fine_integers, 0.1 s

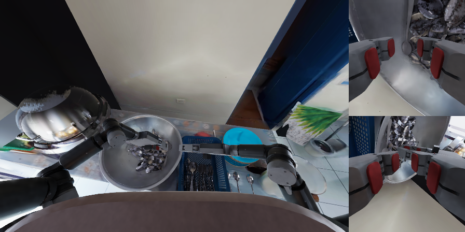R 363 -48 253, 31 72 -62, -19 68 71, 32. L 428 85 113, 14 -45 -88, 15 89 -43, 55. Base. Head 0 50. Camera 78 0 892, 63 0 -77, 0 -100 0
36286,-4752,25344,-682,25343,11244,3174,42809,8501,11339,1681,28845,-6796,5528,0,0,0,2,8782

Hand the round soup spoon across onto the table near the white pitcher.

36268,-4774,25323,-676,25368,11226,3164,42712,8065,11218,1846,28991,-6018,5866,0,0,0,0,8780
